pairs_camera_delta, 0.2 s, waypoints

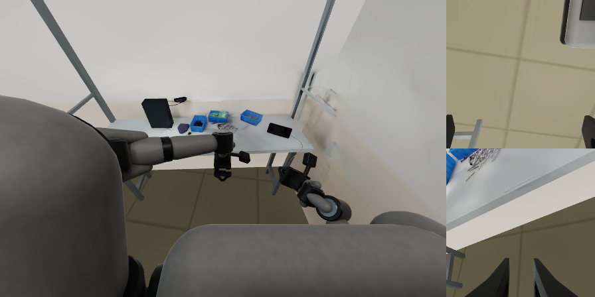R 244 89 623, -19 -30 93, 87 39 30, 16. L -2 98 665, 0 70 72, 1 72 -70, 89. Base. Camera 686, 0 -70 -71

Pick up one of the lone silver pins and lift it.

R: position x=+0 y=+0 z=+0 rotation rx=+0.1 ry=+0.0 rz=-0.1 grip=+1 | L: position x=+0 y=+0 z=+0 | base forward=+10 left=+0 turn_left=+0.0
